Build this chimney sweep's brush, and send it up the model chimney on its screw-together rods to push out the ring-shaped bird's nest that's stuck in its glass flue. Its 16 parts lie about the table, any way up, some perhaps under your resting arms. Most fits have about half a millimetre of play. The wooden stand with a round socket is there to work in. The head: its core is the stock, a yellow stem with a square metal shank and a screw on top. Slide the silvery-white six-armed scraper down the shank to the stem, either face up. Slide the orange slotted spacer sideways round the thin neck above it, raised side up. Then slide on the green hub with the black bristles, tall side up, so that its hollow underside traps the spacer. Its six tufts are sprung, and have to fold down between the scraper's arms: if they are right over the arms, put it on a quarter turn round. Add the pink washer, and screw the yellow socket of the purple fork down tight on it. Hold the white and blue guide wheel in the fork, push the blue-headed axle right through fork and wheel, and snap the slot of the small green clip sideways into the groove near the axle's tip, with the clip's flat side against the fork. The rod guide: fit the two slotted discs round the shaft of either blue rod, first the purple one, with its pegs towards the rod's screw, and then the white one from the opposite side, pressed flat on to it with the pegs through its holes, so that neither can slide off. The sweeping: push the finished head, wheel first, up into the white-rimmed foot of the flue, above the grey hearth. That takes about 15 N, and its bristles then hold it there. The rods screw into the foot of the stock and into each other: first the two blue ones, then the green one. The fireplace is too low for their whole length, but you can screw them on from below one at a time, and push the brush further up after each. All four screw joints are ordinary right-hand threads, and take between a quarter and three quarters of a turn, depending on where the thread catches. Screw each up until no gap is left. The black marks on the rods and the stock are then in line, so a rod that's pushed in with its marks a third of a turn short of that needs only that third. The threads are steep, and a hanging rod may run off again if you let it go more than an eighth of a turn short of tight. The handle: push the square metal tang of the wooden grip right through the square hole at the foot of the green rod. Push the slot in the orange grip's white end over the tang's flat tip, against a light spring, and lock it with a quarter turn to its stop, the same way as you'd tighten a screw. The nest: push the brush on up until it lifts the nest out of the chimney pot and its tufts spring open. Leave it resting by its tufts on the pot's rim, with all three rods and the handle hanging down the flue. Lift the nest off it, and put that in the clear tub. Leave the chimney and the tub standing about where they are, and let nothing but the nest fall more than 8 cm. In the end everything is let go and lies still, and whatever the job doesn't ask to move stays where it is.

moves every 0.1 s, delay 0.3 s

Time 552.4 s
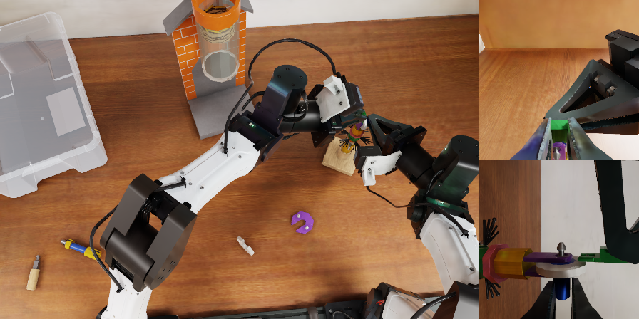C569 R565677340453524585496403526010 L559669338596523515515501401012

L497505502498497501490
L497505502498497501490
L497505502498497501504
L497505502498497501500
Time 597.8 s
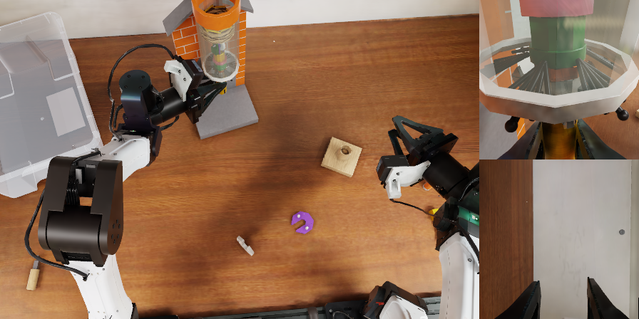C569 R570664330453525585496403526031 L491682365585510552553495415021

L501481504507501499490
L501482504507501499490
L501482504507501499490
L501482504507501499490
L501482504507501499490
L501481504507501499490
L501483504506501499490
L501485503505501499490
L501486503504501499490
L501487503504501499490
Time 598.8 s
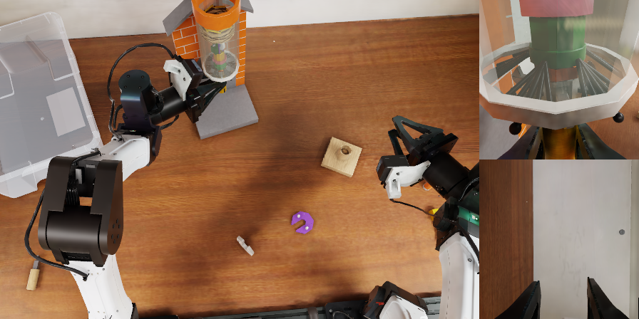C569 R570664330453525585496403526031 L491681366585509552553496415021

L501487503504501499490
L501487503504501499490
L501487503504501499490
L501487503504501499490
L502488503504500500490
L502490502
L501494501
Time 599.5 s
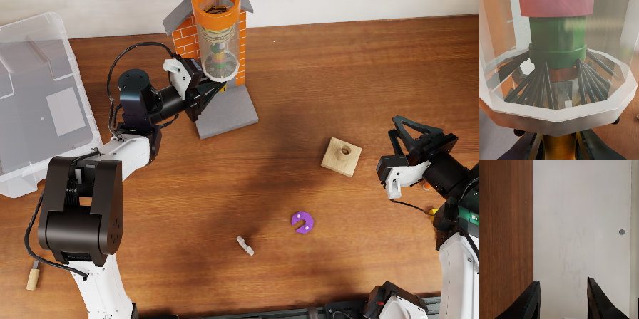C569 R570664330453525585496403526031 L491680366585508552552497415021

L501498500
hold
hold
hold
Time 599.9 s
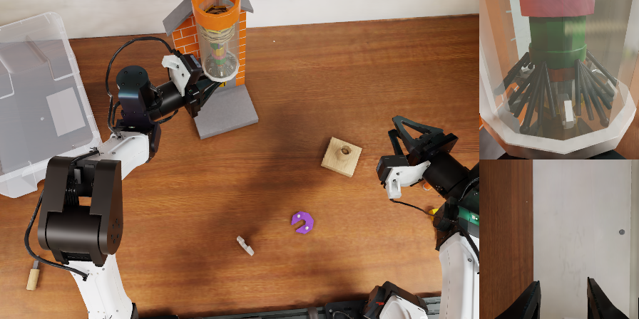C569 R570664330453525585496403526031 L491677367585506552552500414021

L501499499
L501497499
L501494499
L500492499
L500492500
L500492500
L500494500
L500496500
L500496500
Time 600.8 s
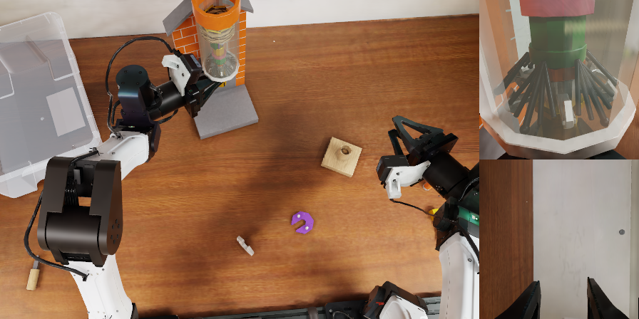C569 R570664330453525585496403526031 L491677367586506551551500414021

L500496500
L500496500
L500496500
L500496500
L499496500
L499496500
L499496500
L500496500
L500496500
L499496500
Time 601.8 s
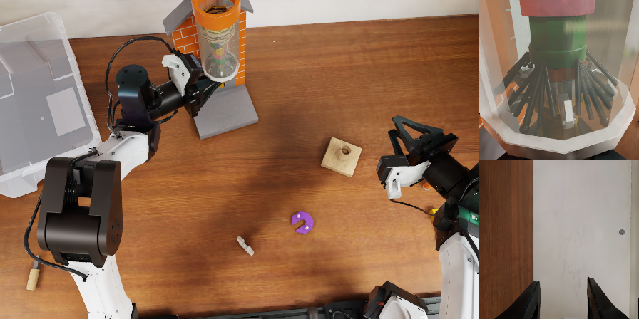C569 R570664330453525585496403526031 L491677367586507551551500414021

L500496500
L500496500
L500494500
L500492500
L500490500
L500488500
L500488500
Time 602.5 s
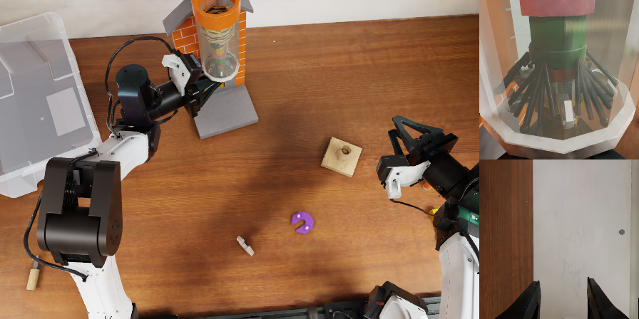C569 R570664330453525585496403526031 L491677367586507551552499414021

L500488500
L500491500
L500494501
L500497501
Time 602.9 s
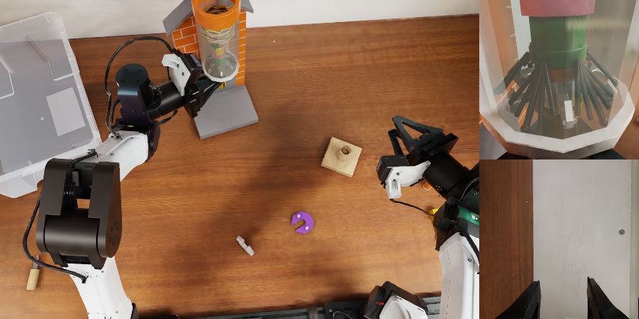C569 R570664330453525585496403526031 L491677366585508551552498414021

L500496500
L500496500
L500497501
L500497500
L500497500
L500496500
L500497500
L500496500
L500497500
L500497500
L500497500
L500496500
L500497500
L500497500
L501497500
L500497500
L501500500
L501503500
L501506500
L501506499
L501506499500501499516
